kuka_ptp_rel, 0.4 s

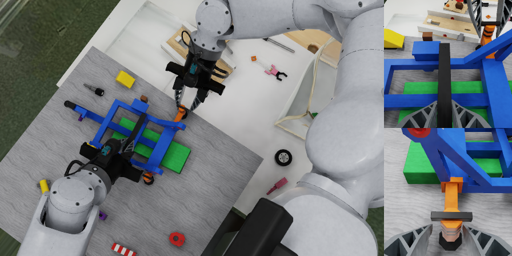R joints -46 -25 9 -79 28 -20 58, 309 -216 178, -10 70 -70, 99 14 1, 26. L joints 25 -52 13 -97 -54 19 -14, 359 -66 217, 11 -70 -70, -99 -15 0, 12. Camera 124 22 1240, 13 -19 -97, -83 -56 0

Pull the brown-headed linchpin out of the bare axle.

R: PTP_REL {A1 5.62, A2 -2.41, A3 2.21, A4 3.95, A5 2.98, A6 2.72, A7 8.16}
R: GRIP(30.3)
L: GRIP(0.0)
